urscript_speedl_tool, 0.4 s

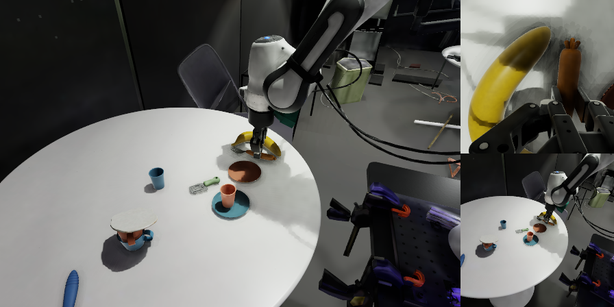R 89 514 679, 0 100 0, -33 0 -94, 21. Camera 533, 0 60 80, 100 0 0

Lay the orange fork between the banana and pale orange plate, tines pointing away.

speedl(in_tool([-0.001, 0.000, -0.001, 0.00, 0.00, 0.00]), a=5)
rq_move(255)
